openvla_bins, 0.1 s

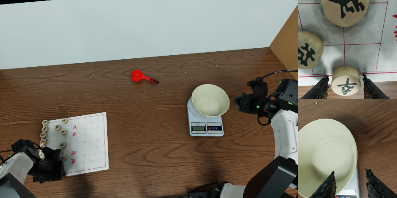R 364 5 719, -17 -20 97, 97 15 20, 32. L -369 313 745, 8 52 85, 99 -14 0, 30. Camera 813, -2 -50 -87

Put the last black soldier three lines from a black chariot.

128 128 128 128 128 128 89 127 126 128 128 128 128 101
